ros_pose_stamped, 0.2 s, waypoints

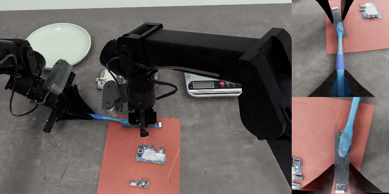R 331 -4 15, -2 -2 -100, 100 -5 -2, 19. L 359 128 20, -20 -80 -56, -97 26 -3, 10. Camera -75 21 612, 63 -5 -78, -7 -100 0
right_pose: {position: {x: 0.3308, y: -0.0038, z: 0.0151}, orientation: {x: 0.724, y: 0.689, z: -0.013, w: 0.001}}
right_gripper: {position: 0.0192}
left_pose: {position: {x: 0.3588, y: 0.1285, z: 0.0201}, orientation: {x: 0.533, y: -0.705, z: 0.295, w: 0.363}}
left_gripper: {position: 0.0095}

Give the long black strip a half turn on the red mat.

right_pose: {position: {x: 0.3308, y: -0.0038, z: 0.0154}, orientation: {x: 0.725, y: 0.689, z: -0.013, w: 0.001}}
right_gripper: {position: 0.0146}
left_pose: {position: {x: 0.3541, y: 0.1292, z: 0.0202}, orientation: {x: 0.533, y: -0.708, z: 0.293, w: 0.358}}
left_gripper: {position: 0.0000}
